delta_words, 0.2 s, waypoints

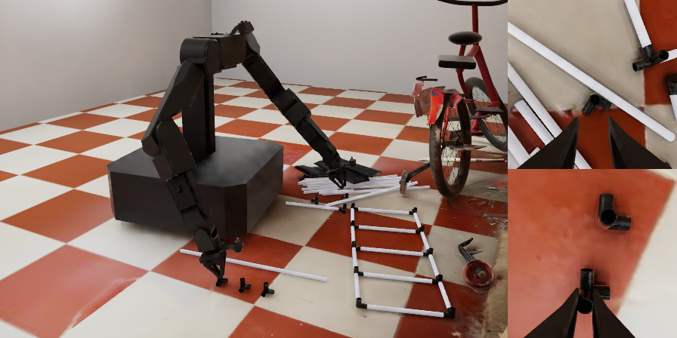R -110 842 1303, 28 96 -4, -17 1 -99, 14. L 413 808 1990, 40 89 -23, -50 -1 -87, 31. Base. Camera 878, 0 34 94, 100 0 0

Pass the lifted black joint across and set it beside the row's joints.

R right 1 away 1 tipaway 0 close 14 L up 1 near 1 tipaway 0 open 1 B500500500
